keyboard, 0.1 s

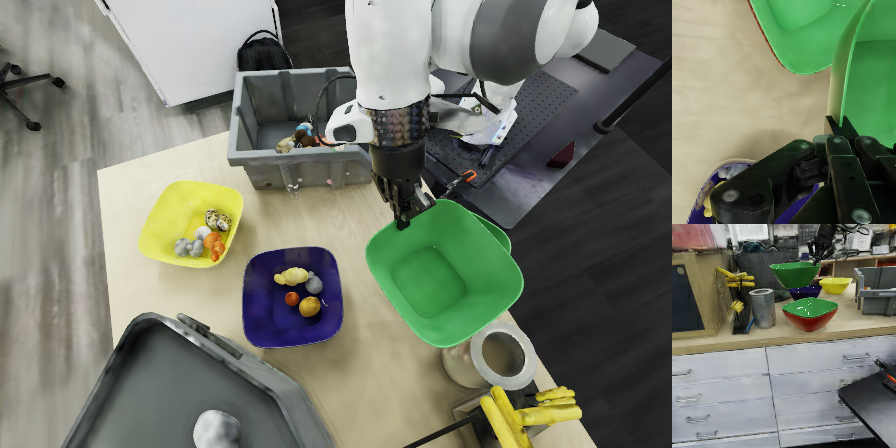R 110 469 237, 19 93 -32, 49 -37 -79, 3. Camera 703, 0 90 44, 100 0 0

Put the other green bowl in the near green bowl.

> d7 f8 w7 q3 x3
